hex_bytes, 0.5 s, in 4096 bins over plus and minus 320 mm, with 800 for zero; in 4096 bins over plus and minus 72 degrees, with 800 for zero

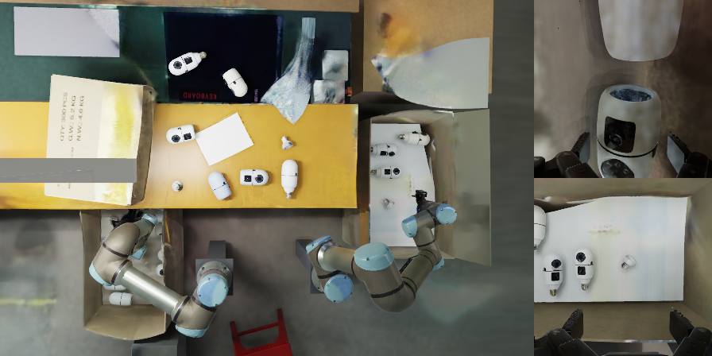R 817 2060 -215, -1 100 0, -1 0 -100, 87. L -468 2604 -259, 30 80 52, -1 -54 84, 79. Camera 2660, 8 100 -4, 100 -8 0

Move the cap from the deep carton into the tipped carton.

8008008008008008000007B56625688DA8AA52E1BA
